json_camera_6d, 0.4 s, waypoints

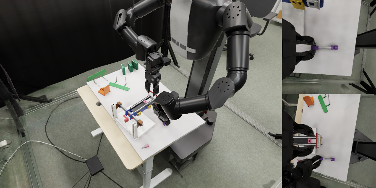R 64 -3 1148, -3 72 69, 69 52 -51, 39. L 154 185 1172, 21 54 81, 68 51 -52, 19. Camera 964, 0 -72 -70
{"right": {"position": [0.064, -0.003, 1.148], "rotation": [0.726, -0.464, 0.508, 0.687, 0.518, -0.510], "gripper": 0.039}, "left": {"position": [0.154, 0.185, 1.172], "rotation": [0.702, -0.663, 0.259, 0.679, 0.514, -0.524], "gripper": 0.019}}

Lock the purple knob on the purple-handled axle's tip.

{"right": {"position": [0.041, -0.034, 1.118], "rotation": [0.914, -0.191, 0.357, 0.405, 0.444, -0.799], "gripper": 0.039}, "left": {"position": [0.137, 0.101, 1.089], "rotation": [0.500, -0.844, 0.193, 0.863, 0.467, -0.196], "gripper": 0.000}}
